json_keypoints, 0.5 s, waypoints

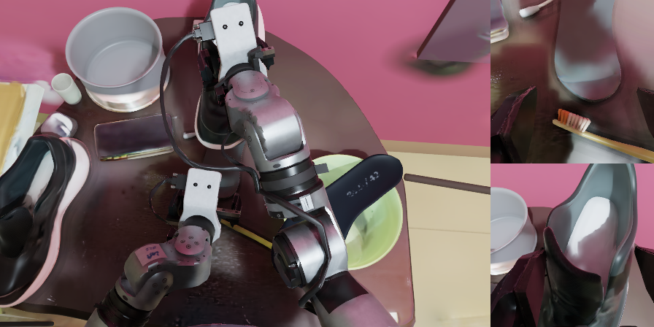R 478 22 211, 84 19 -50, 24 -97 3, 68. L 305 58 47, 74 -11 -67, -15 -99 -1, 79. Camera 102 0 729, 35 0 -94, 0 -100 0
{"right": {"points": [377.5, -1.4, 271.4, 467.9, 64.2, 209.5, 489.0, -20.9, 212.3]}, "left": {"points": [216.2, 70.4, 126.6, 297.1, 8.9, 46.1, 312.4, 106.2, 47.3]}}

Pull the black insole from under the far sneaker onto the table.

{"right": {"points": [377.6, -0.7, 272.0, 472.6, 44.6, 210.1, 483.9, -0.4, 211.8]}, "left": {"points": [248.5, 60.8, 96.9, 329.1, -1.9, 16.5, 344.4, 96.7, 16.9]}}
